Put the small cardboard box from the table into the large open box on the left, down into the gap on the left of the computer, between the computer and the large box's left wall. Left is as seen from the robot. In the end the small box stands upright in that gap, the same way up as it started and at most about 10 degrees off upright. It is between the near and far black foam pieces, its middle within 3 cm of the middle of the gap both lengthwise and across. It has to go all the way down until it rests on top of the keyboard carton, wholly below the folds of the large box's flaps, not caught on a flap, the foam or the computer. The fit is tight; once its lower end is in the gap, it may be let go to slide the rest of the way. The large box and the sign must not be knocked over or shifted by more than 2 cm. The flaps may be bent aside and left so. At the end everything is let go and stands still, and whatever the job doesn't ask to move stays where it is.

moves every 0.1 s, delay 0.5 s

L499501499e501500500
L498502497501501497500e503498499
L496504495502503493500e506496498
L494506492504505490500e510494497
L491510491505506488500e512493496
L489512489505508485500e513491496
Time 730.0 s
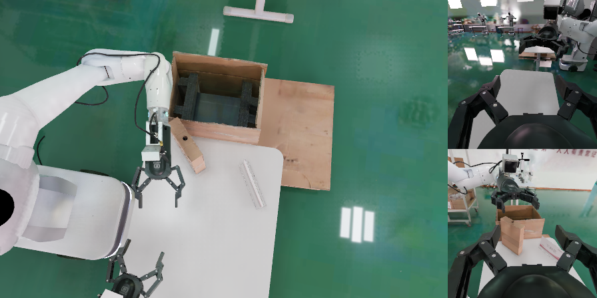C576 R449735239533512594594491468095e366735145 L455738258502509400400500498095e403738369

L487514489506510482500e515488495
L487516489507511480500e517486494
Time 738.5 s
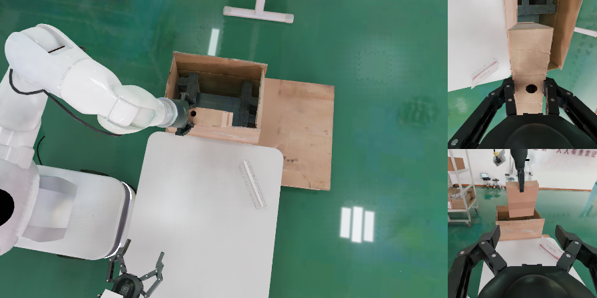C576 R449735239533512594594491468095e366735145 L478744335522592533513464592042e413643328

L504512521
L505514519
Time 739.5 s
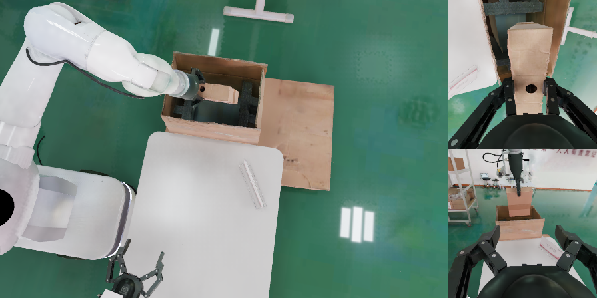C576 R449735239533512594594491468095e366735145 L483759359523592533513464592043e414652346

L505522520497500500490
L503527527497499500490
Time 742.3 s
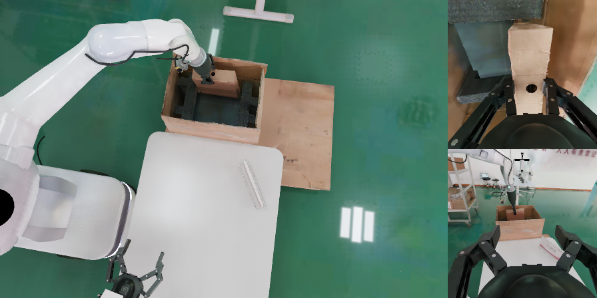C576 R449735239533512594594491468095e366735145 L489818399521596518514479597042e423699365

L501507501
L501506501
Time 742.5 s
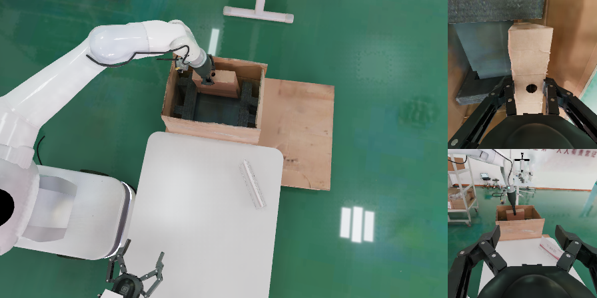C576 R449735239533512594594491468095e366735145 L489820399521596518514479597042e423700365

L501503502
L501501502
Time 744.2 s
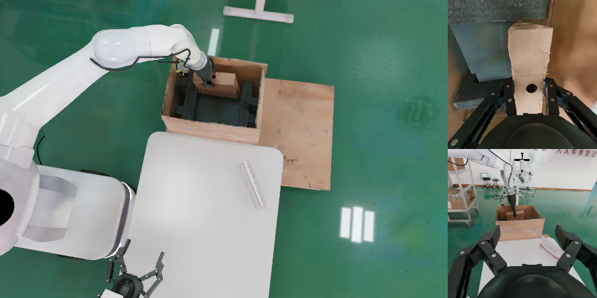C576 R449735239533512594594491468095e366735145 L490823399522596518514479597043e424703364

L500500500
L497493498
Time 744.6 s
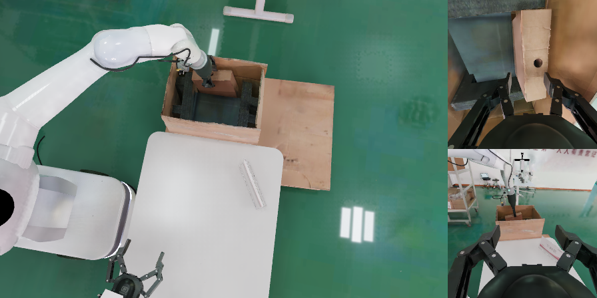C576 R449735239533512594594491468095e366735145 L490823400522596518514479597059e424703364

L493459493
L493454489500500499511
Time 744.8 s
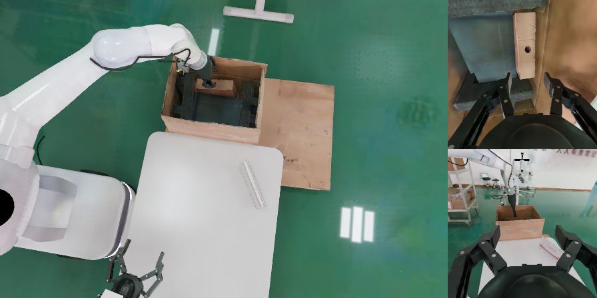C576 R449735239533512594594491468095e366735145 L490823400522596518514479597059e423702364

L491454487500500499511
L490455485500501500522
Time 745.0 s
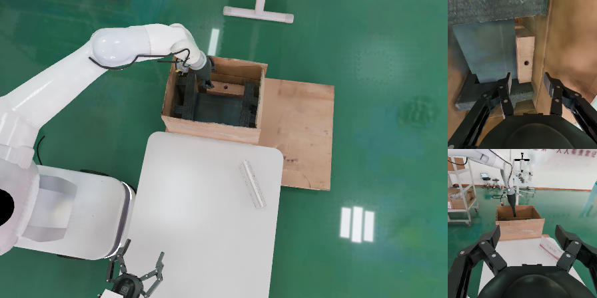C576 R449735239533512594594491468095e366735145 L489821398521596517514479597059e422699366

L491455483500501500516
L492461484500500499520
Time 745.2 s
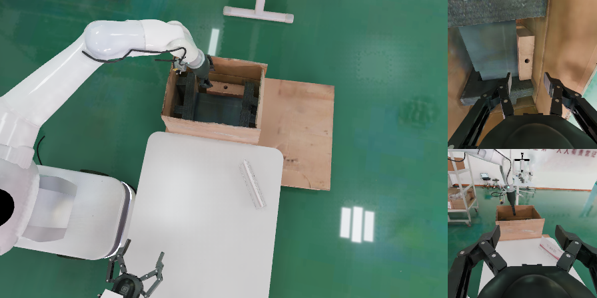C576 R449735239533512594594491468095e366735145 L486811396521596518514479597060e418690368

L494467485501500499512
L496482493501501500507
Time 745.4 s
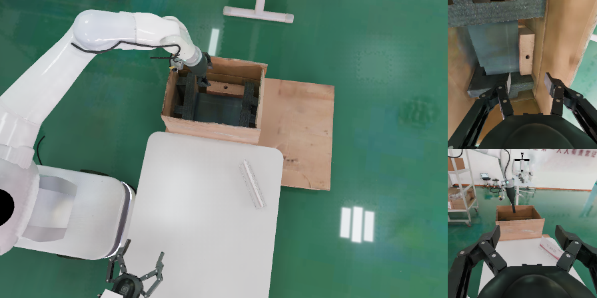C576 R449735239533512594594491468095e366735145 L485804393522596517513479597068e415685370

L500493498
hold
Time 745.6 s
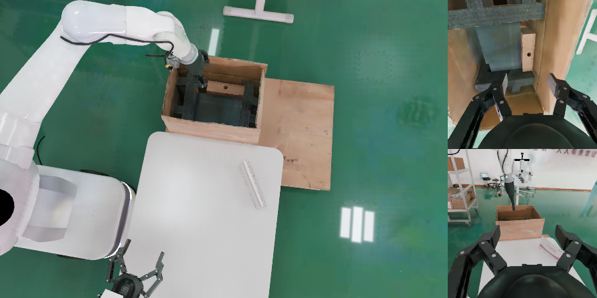C576 R449735239533512594594491468095e366735145 L482795390521596517513480597082e412679370

hold
hold
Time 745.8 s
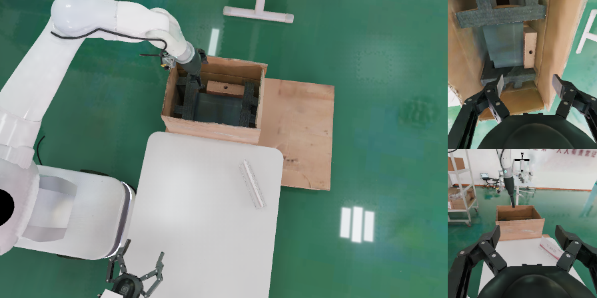C576 R449735239533512594594491468095e366735145 L481788386522596517513480597093e409675371

hold
hold
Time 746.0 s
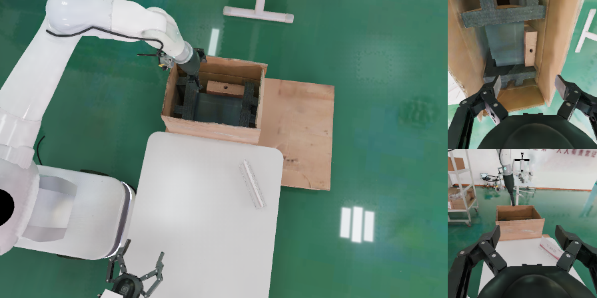C576 R449735239533512594594491468095e366735145 L481787386522596517514479597094e409674371

hold
hold
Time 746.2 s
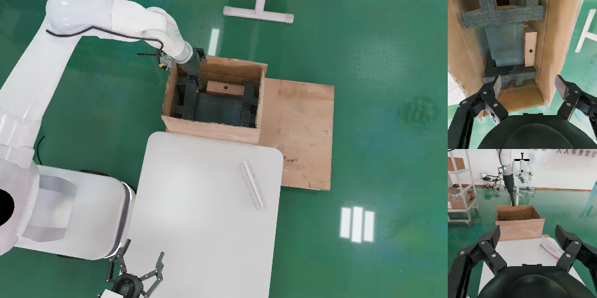C576 R449735239533512594594491468095e366735145 L481787386522596517514479597094e409674371

hold
hold
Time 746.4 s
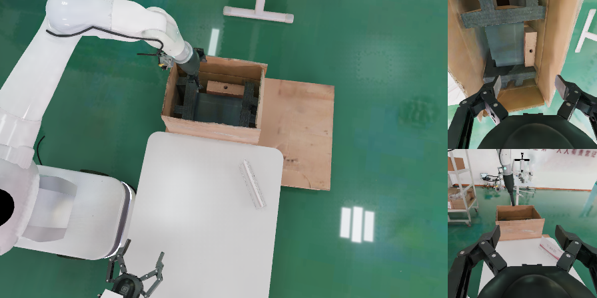C576 R449735239533512594594491468095e366735145 L481787386522596517514479597094e409674371

hold
hold
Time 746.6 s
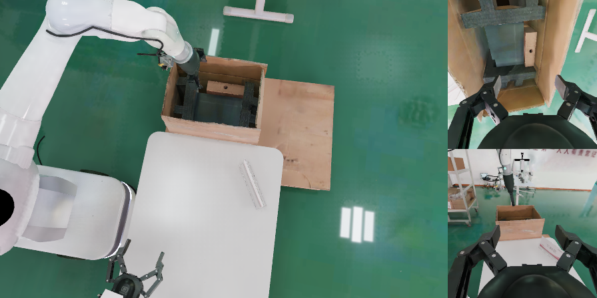C576 R449735239533512594594491468095e366735145 L481787386522596517514479597094e409674370

hold
hold
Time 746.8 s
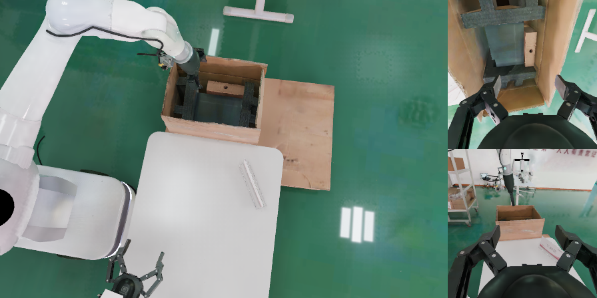C576 R449735239533512594594491468095e366735145 L481787386522596518514479597094e409674370

done
